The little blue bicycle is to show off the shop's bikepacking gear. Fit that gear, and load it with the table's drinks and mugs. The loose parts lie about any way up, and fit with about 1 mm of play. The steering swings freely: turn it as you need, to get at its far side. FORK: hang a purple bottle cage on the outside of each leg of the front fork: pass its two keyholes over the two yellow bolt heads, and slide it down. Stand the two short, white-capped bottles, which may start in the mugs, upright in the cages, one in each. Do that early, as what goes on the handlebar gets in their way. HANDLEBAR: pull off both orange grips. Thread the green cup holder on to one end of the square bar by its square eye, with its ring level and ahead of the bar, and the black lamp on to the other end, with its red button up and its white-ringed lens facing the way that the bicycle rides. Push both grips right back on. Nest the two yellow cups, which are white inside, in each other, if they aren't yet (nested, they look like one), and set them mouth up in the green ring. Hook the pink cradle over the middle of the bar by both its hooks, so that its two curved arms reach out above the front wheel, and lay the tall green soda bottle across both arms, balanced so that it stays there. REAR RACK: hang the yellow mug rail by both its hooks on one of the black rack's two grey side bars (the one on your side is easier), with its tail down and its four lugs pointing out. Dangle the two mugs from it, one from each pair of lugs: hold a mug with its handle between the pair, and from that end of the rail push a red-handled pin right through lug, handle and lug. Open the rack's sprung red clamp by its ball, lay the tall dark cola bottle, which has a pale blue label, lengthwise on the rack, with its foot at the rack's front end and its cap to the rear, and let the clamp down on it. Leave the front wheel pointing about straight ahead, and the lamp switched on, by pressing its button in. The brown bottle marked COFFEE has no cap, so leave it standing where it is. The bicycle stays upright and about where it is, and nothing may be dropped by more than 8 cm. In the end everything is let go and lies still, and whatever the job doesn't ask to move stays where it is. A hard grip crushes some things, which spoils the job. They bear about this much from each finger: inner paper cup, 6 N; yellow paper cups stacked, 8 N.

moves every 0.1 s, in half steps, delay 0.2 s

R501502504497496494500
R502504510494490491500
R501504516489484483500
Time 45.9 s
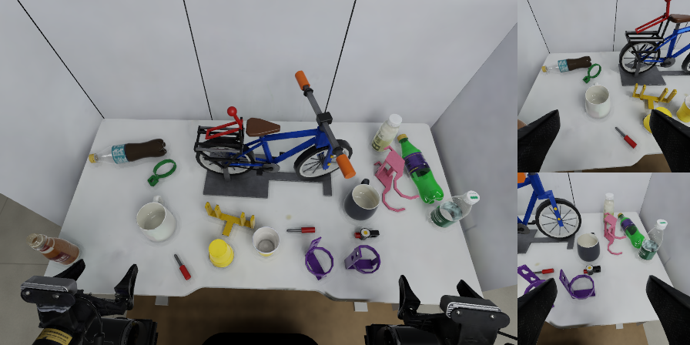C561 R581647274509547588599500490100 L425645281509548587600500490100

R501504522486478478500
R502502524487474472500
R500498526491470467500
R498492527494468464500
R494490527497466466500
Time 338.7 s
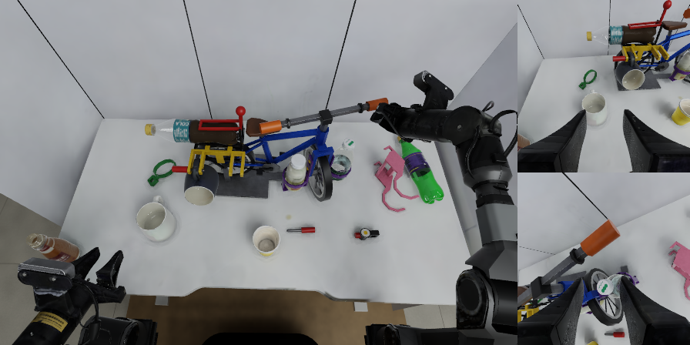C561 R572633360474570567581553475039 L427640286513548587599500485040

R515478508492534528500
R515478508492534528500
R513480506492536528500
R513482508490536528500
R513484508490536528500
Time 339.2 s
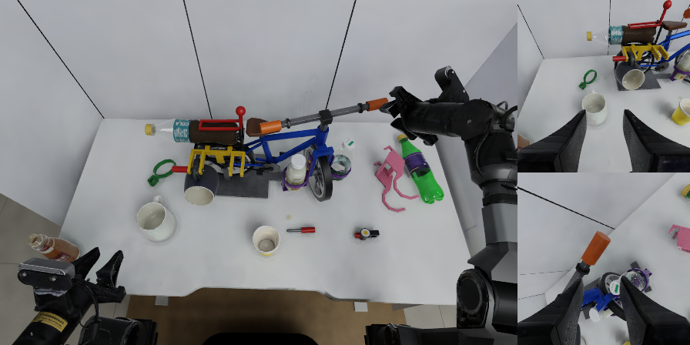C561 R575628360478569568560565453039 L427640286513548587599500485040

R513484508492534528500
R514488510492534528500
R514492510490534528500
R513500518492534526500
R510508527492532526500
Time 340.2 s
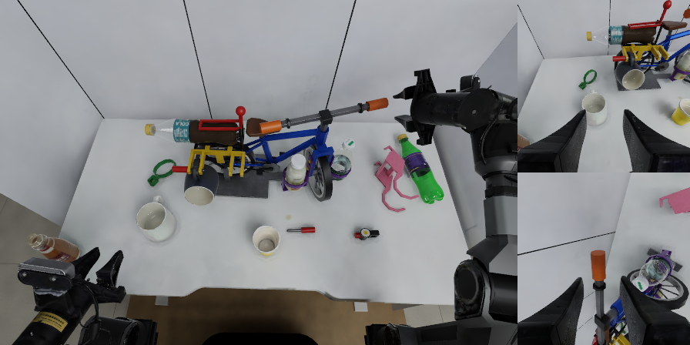C561 R579626363484570569514571431039 L427640286513548587599500485040

R494518525
R494518525
R493512521
R492510515
R494506513
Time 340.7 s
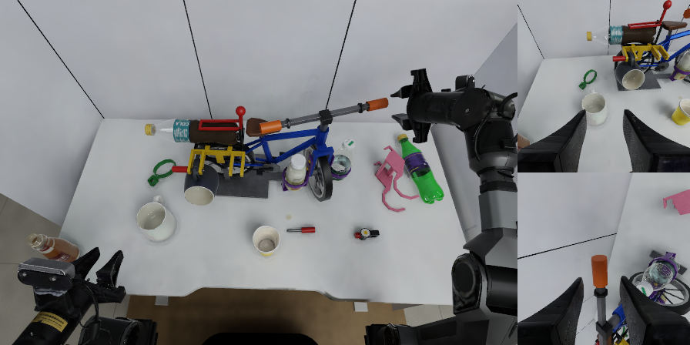C561 R579628365484570569514571431039 L427640286513548587599500485040

R496506513
R496506513
R496506513
R498504510
R499502506
hold
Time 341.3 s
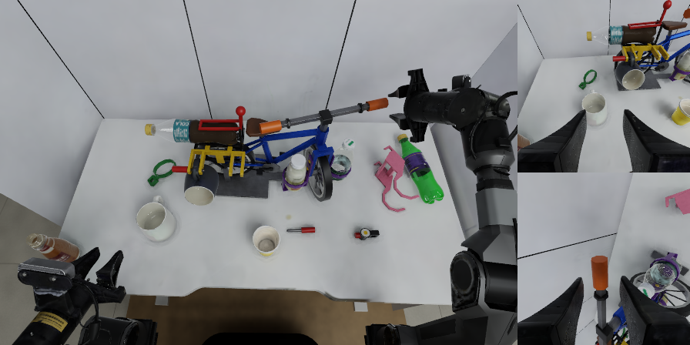C561 R578630366484570569514571431039 L427640286513548587599500485040

R500496502
hold
hold
hold
hold
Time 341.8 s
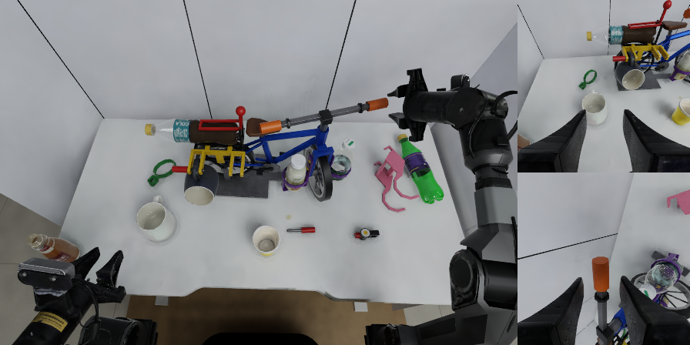C561 R578630367484570570514571432039 L427640286513548587599500485040

hold
R498510510
R495522521
R492528528
R494526527
R496522523
R496512515
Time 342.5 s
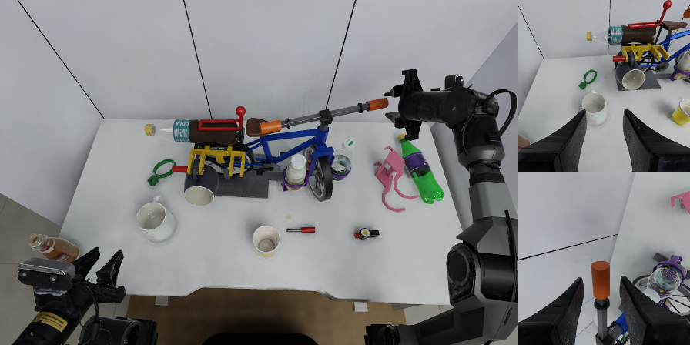C561 R577634371484570569515571431039 L427640286513548587599500485040

R498508512
R498506510
R498508512
R496510513
R496512513
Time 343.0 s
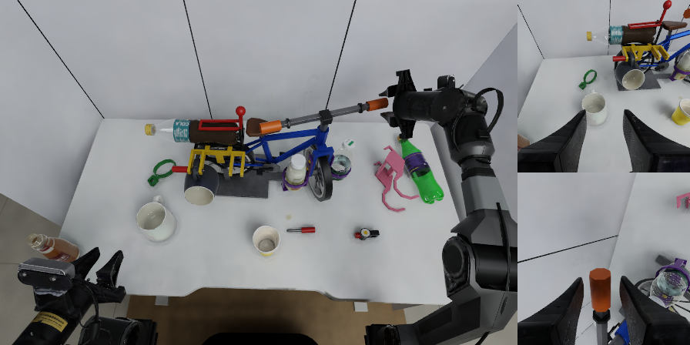C561 R577636373484570569515571431039 L427640286513548587599500485040

R498508510
R499504506
hold
hold
hold
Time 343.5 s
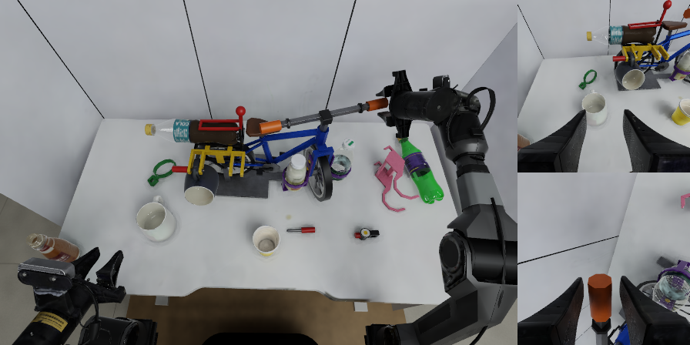C561 R576638375484570569515571431039 L427640286513548587599500485040

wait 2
R500498500500500500470
R500500500500500500470
R500500500500500500485
R500500500500500500487
R500500498500500500487
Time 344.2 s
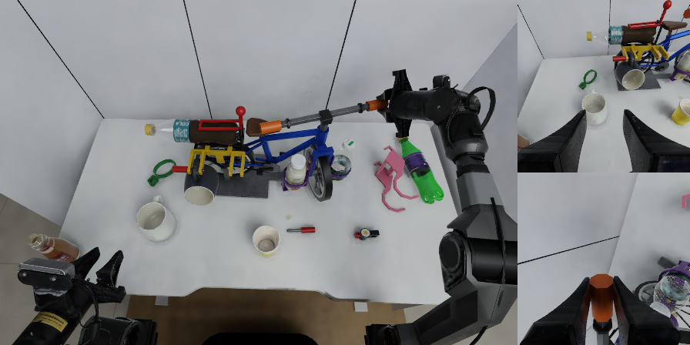C561 R576638376484570570515571432023 L427640286513548587599500485040

R500500500500500500487
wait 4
R512500502
R525500506
R531500507
R544500507
R548500509
R542502508
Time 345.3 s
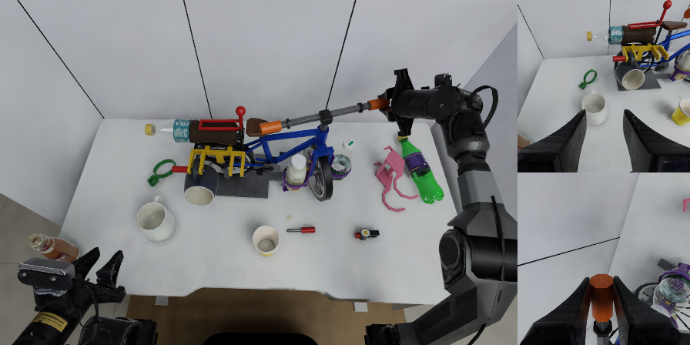C561 R580638377484570570516572432023 L427640286513548587599500485040

R531502505
R518502501
R516502499
R516500499
R518500501
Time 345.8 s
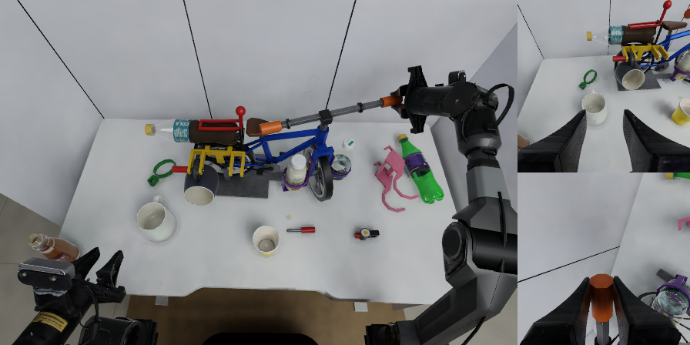C561 R586638379485570570516572432023 L427640286513548587599500485040

R518500501
R518502501
R514502500
R508500499
R504500497
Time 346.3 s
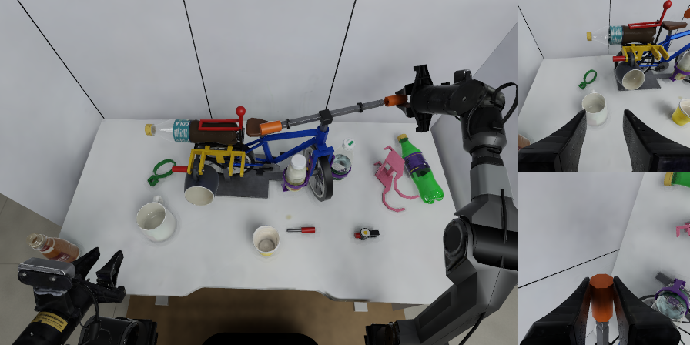C561 R589638379485570570516572432023 L427640286513548587599500485040

R501500496
R501500496
R501500496
hold
hold
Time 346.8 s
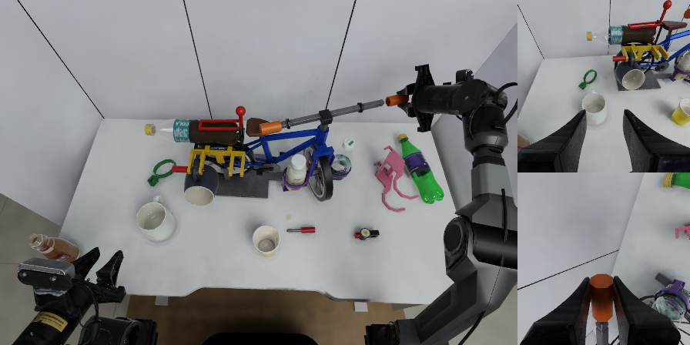C561 R590638379484570570516571432023 L427640286513548587599500485040

hold
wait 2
R510510496498504498490
R521522493494506499490
R533536481490510498490
R542548471485514496490
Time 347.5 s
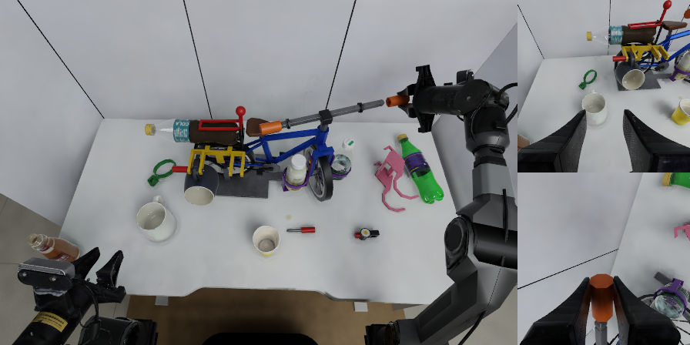C561 R590638379484570569515571431023 L427640286513548587599500485040

R543552455479514495490
R543544441479516495490
R537534440481514495490
R532538434477514496490
R529542429475512496490
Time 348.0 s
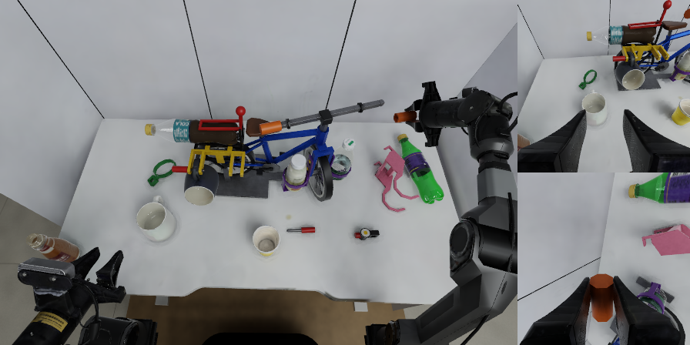C561 R598648371491579560510561421023 L427640286513548587599500485040

R528548423471514498490
R521534440479510497490
R521536440479512497490
R524540433477512497490
R529548425473514498490
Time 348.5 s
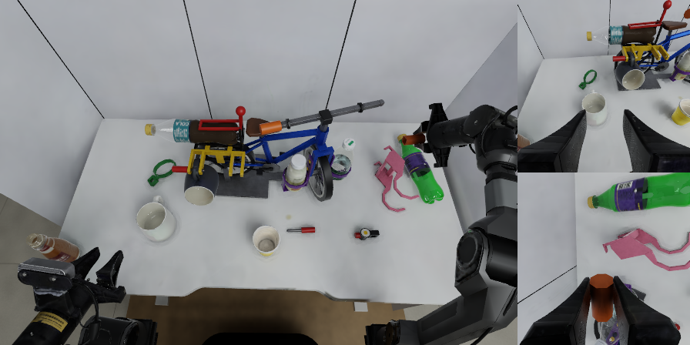C561 R603656359496588548505548413023 L427640286513548587599500485040

R521536440479512497490
R521536440479512497490
R524540433475512496490
R528548423471514496490
R521538440477512497490
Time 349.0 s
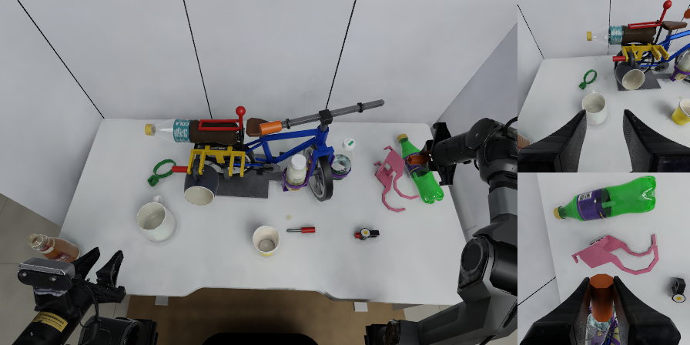C561 R608664347499594535498535406023 L427640286513548587599500485040

R521538440479512497490
R522542434477512496490
R527550425473514496490
R521538440479512497490
R521542442479514497490
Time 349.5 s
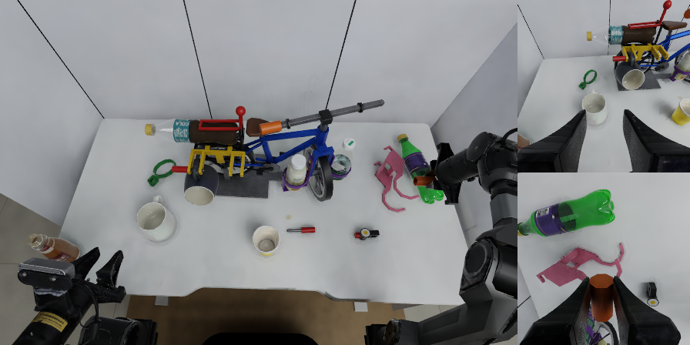C561 R612672337502598521492521403023 L427640286513548587599500485040

R523552440480514499490
R526562433476518500490
R520548448482512499490
R516558459486516500490
R515570465490520504490
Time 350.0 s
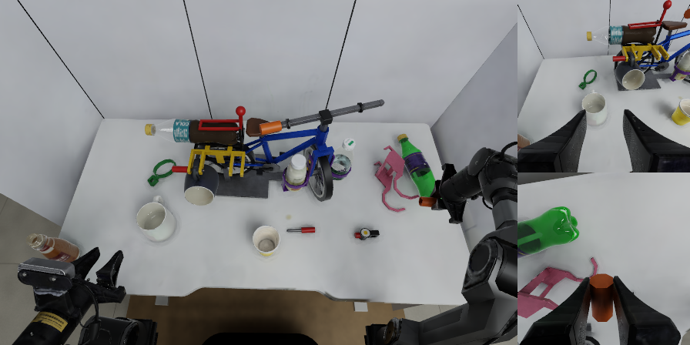C561 R616681324503600506482507402023 L427640286513548587599500485040

R514584463491526506490
R510562472492518503490
R503558479494518503490
R498556484498516502490
R498558484499518504490
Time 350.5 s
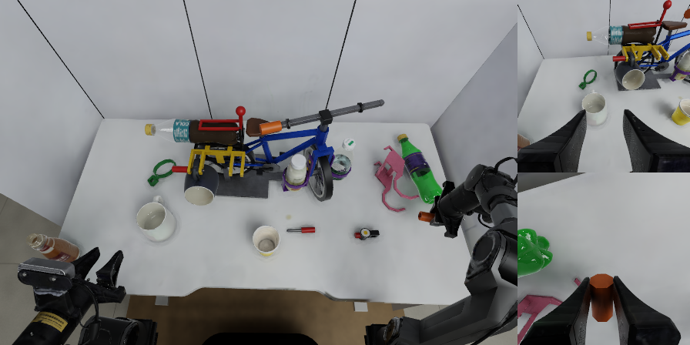C561 R619693320502600502471502404023 L427640286513548587599500485040

R496554486499516504490
R496536488498510502490
R494532491498506500490
R494530491
R494530491
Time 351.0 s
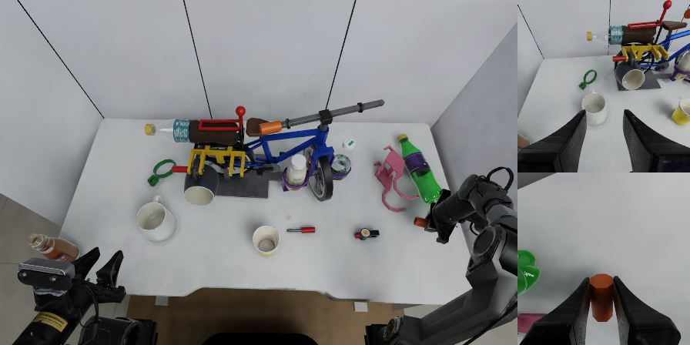C561 R619701318501600502464502407023 L427640286513548587599500485040

R494530491
R494528491
R494528491
R494528489
R492522489
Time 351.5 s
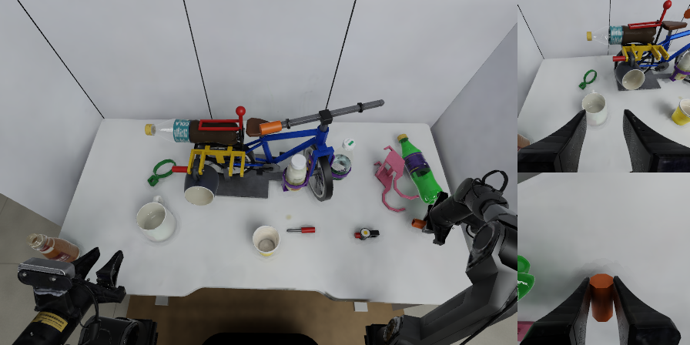C561 R619705319501600502464503407023 L427640286513548587599500485040

R492516489
R494512491
R494512491
R492512489
R494508491
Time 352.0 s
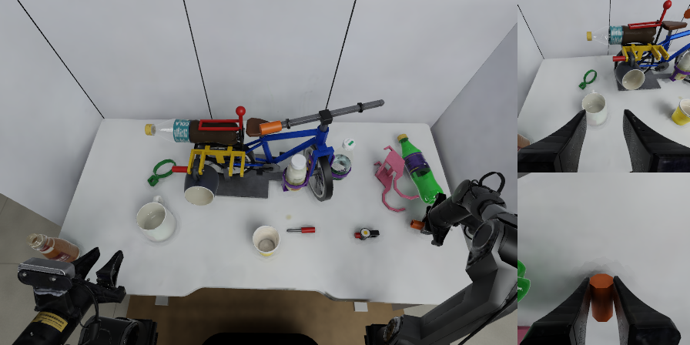C561 R619706318501600502463502407023 L427640286513548587599500485040

R497504494
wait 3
R500506500
R502510500
R502514500500502502490
R500516500
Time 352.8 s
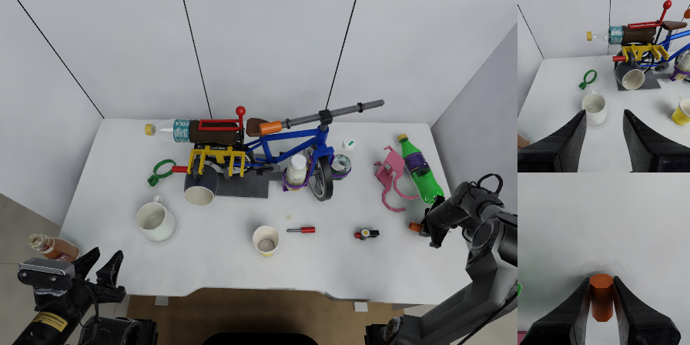C561 R618708317500600501462501407023 L427640286513548587599500485040

R500510500
R502504500
hold
hold
R502500500500500500515
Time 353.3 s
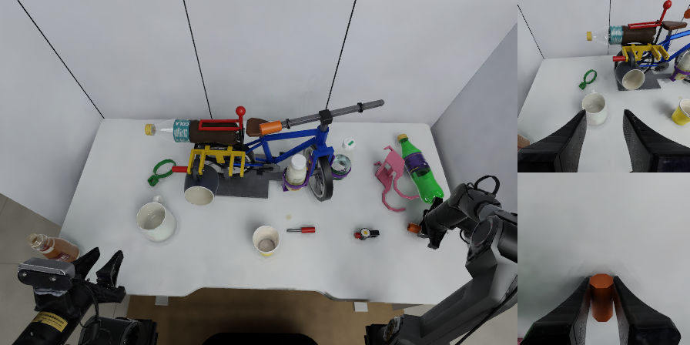C561 R618710317500600501462501407023 L427640286513548587599500485040

R502500500500502502515
R500500500500500502510
hold
hold
hold
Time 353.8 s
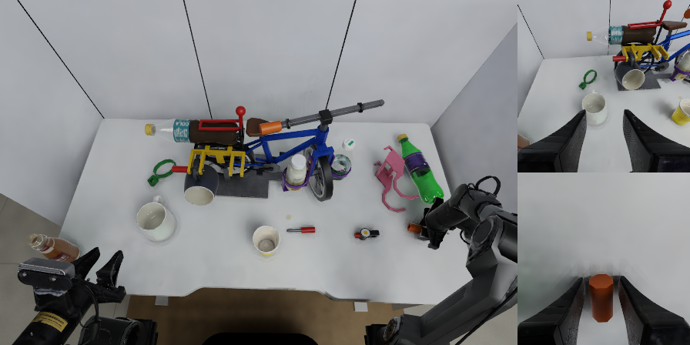C561 R619710317500600501461501408037 L427640286513548587599500485040

R502478502
R502456500500500498500
R502432500
R502416502
R502438502
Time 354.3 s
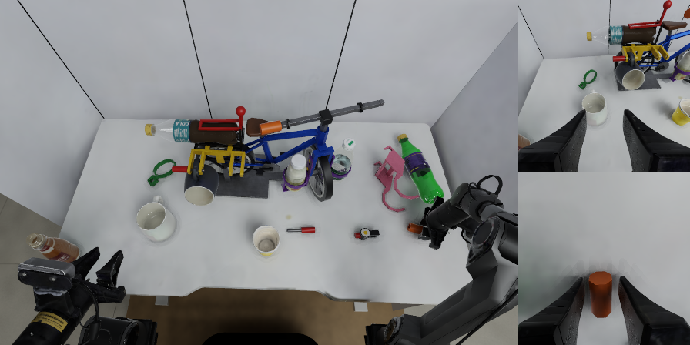C561 R618708317499600500462500407037 L427640286513548587599500485040

R502464500
R500482500
R502486502
R502486502
R502488502
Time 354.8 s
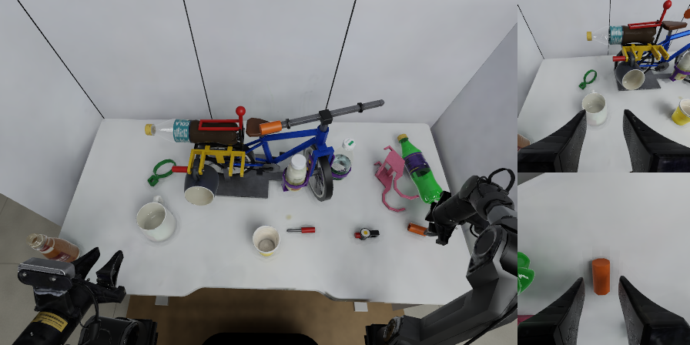C561 R618700317499600501462500408037 L427640286513548587599500485040

R502492502
R502496500
R500500500
hold
hold
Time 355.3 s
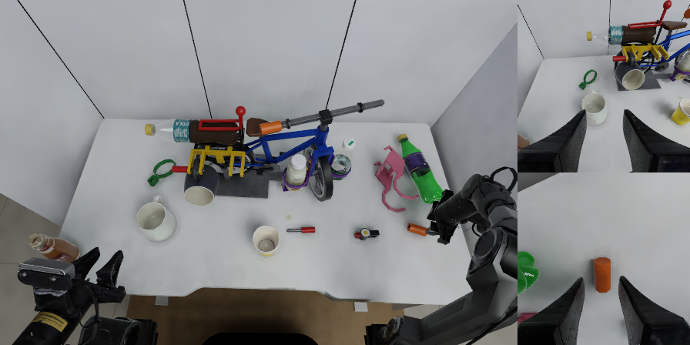C561 R619698317500600501462501408037 L427640286513548587599500485040

R496500501500492500500
R494500499498486498500
R486496500498474498500
R479492497496464499500
R471488494494458499500
R464484489492454499500
R459480482492452499500
R456478477490450500500
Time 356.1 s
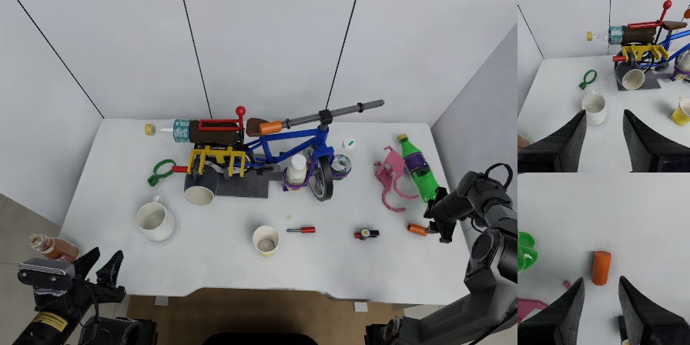C561 R615695318502600500483500401037 L427640286513548587599500485040

R455478471488450500500
R457478468488450500500
R458480464488450500500
R460482462486450500500
R461486460486450500500
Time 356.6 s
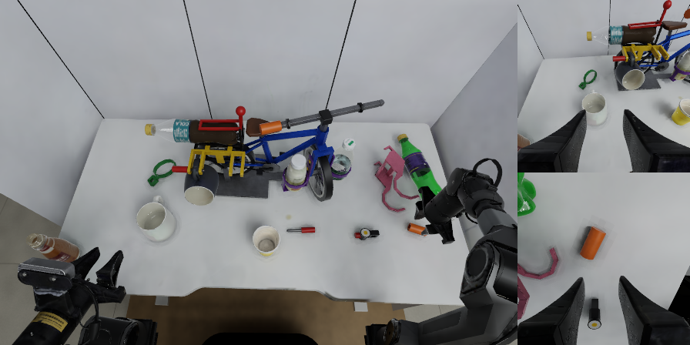C561 R607689314504600496516495401037 L427640286513548587599500485040

R463488459486450502500
R467490459484450502500
R469492458484450501500
R471496460484450501500
R475498459484450501500
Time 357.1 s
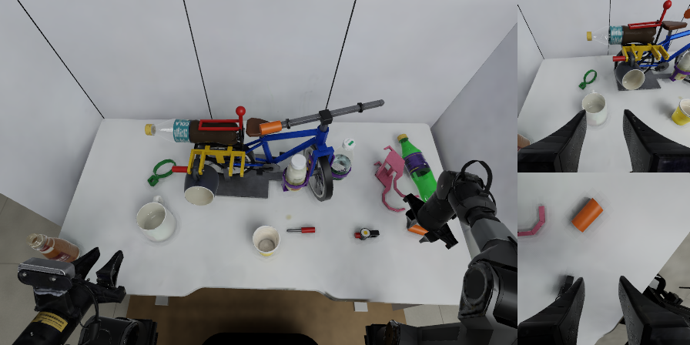C561 R601686309506599490545488412037 L427640286513548587599500485040

R478500461484452501500
R480500461484452501500
R481502467484452501500
R483504470486450500500
R486504474486450500500
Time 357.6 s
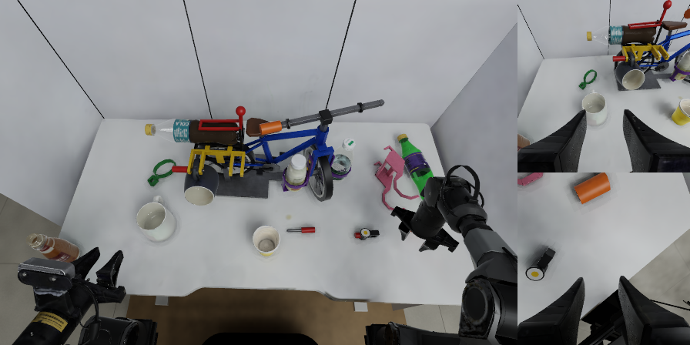C561 R596684302511598484574481435037 L427640286513548587599500485040

R486506476488450500500
R486506478488450500500
R489508480486450500500
R489508481486450500500
R489508481486450500500
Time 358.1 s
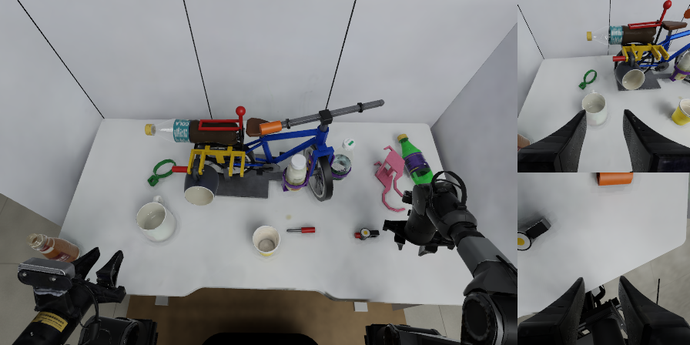C561 R593684299518597482591477465037 L427640286513548587599500485040

R489508481486450498500
R489508483486452498500
R492508485484452499500
R492508487484452499500
R492510487484450499500
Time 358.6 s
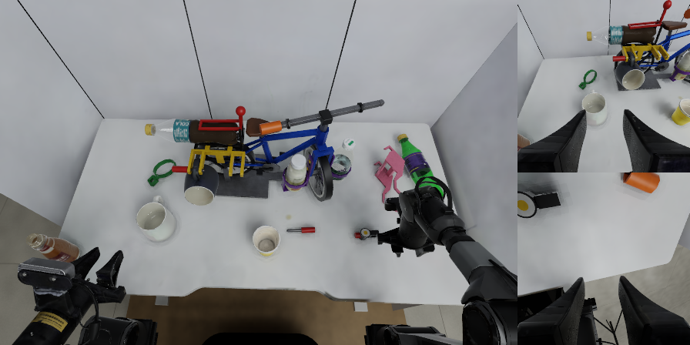C561 R591685297525595482597475498037 L427640286513548587599500485040

R490510487484450499500
R491508491484452499500
R491508493484452499500
R489508496484452499500
R490510498481452497500
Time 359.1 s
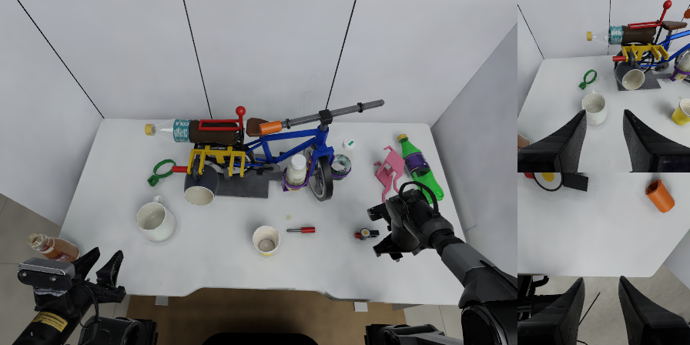C561 R588685297532593483591475532037 L427640286513548587599500485040

R488510500481452497500
R488512500479452497500
R486512502479452497500
R485512504479452495500
R483512507479452495500
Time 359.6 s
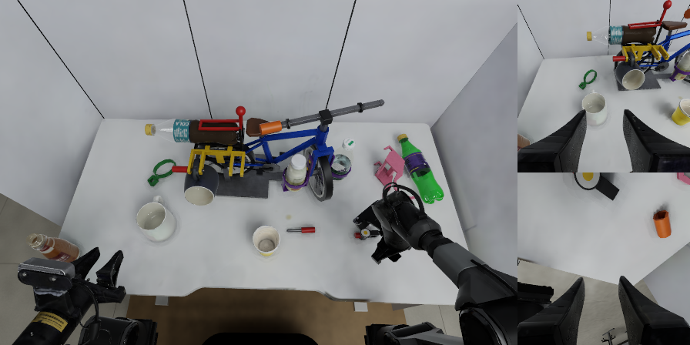C561 R585686298538591487575478562037 L427640286513548587599500485040

R481512511479452495500
R478512516479452495500
R475510522481452497500
R471510525481452497500
R470512527481452495500
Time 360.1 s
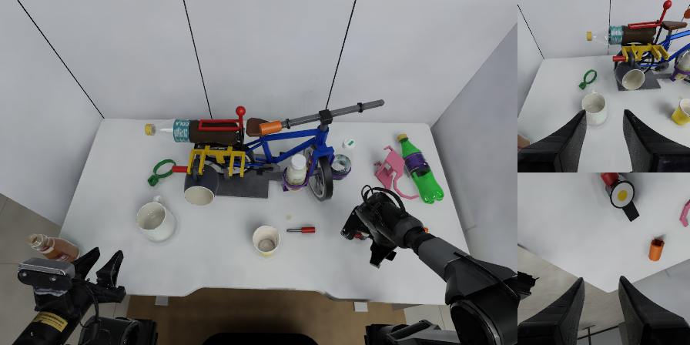C561 R581687301545589490550484585037 L427640286513548587599500485040

R465514532481452495500
R461516534481452495500
R458520539483454497500
R454524542486456498500
R468522529490470500500
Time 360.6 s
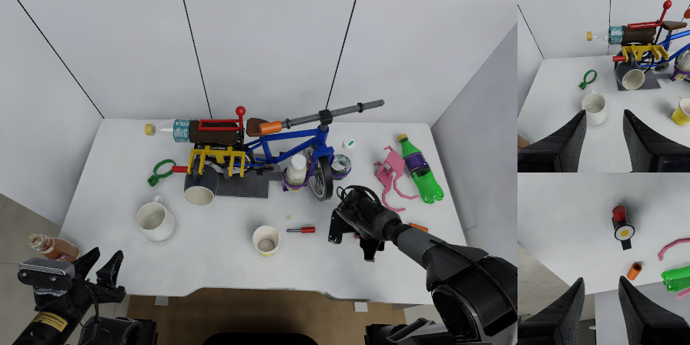C561 R573689307549587496520493598037 L427640286513548587599500485040

R470526527492476501500
R472528527494478503500
R475526524494480503500
R483528519496484501500
R490530516496488501500
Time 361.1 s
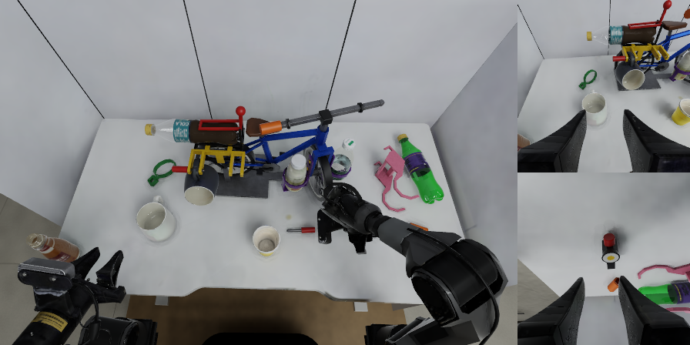C561 R567692313549587501503497600037 L427640286513548587599500485040

R494530513496490501500
R495522509496492501500
R499522504496494501500
R503522504
R504524501
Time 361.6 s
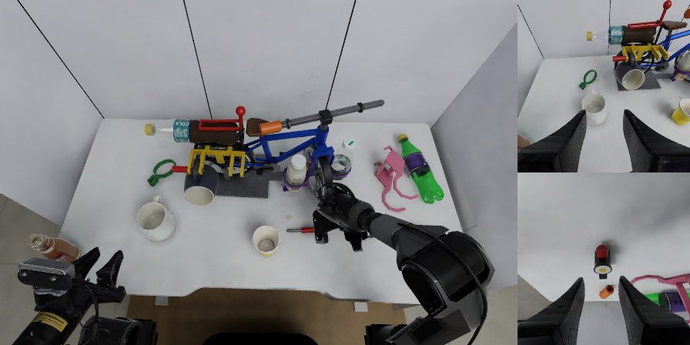C561 R566695315549587502498498600037 L427640286513548587599500485040

R508526501
R510526496
R509522494
R507518493
R505516491
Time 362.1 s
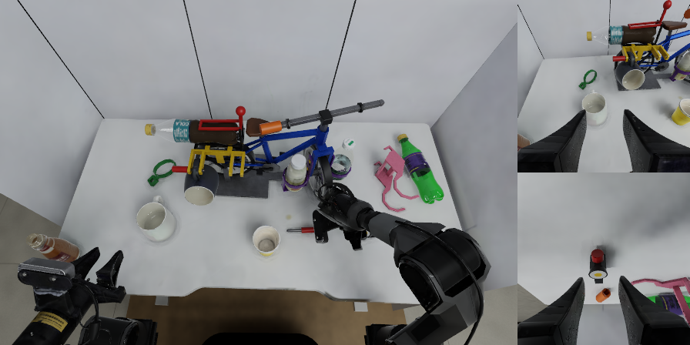C561 R567698316548588504496498600037 L427640286513548587599500485040

R505514491
R505514491
R505512493
R503508495
R502504498
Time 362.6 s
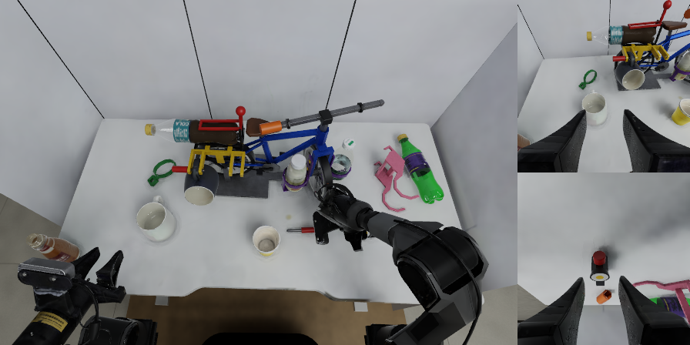C561 R567699316548588503496499600037 L427640286513548587599500485040

hold
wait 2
R508512501
R516526501
R520534501
R518532501
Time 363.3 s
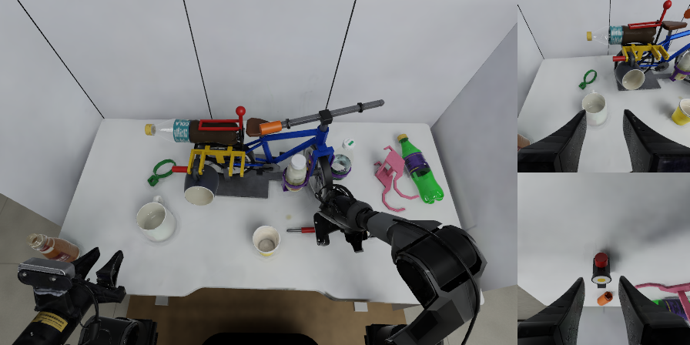C561 R568701315548588502496500600037 L427640286513548587599500485040

R514526502
R509516503
R509512503
R508512501
R508514501
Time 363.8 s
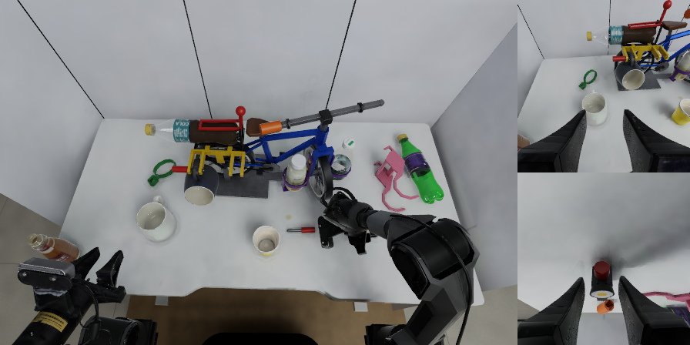C561 R572706315548588502496500600037 L427640286513548587599500485040

R508516501502502500500
R508516501
R506512501
R504506501
hold
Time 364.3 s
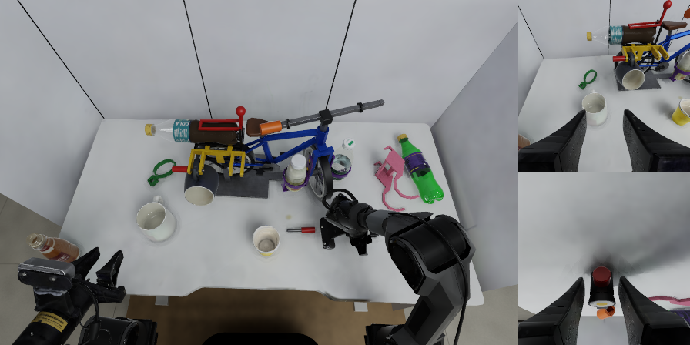C561 R573710315548587502496500600037 L427640286513548587599500485040

hold
hold
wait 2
R500500500500500500473
R500500500500500500473
R500500500500500500486
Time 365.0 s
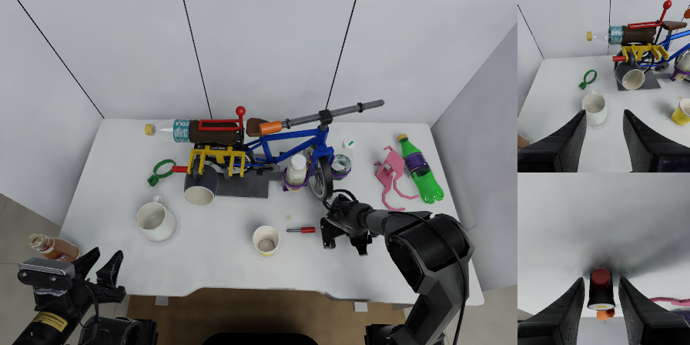C561 R574710316548588502496499600025 L427640286513548587599500485040

R500500500500500500486
R500500500500500500486
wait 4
R500478500
R500458500
R500432500502504502490
R500412500505508505490
R499406504510516515490
R497406507516524522490
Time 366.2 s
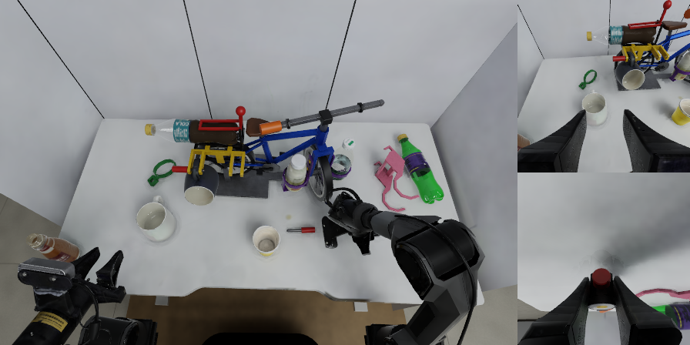C561 R574702315548588502498499600025 L427640286513548587599500485040

R495414509518528527490
R493418509521528531490
R492424515523526533490
R491424520526526534490
R492426528528524536490
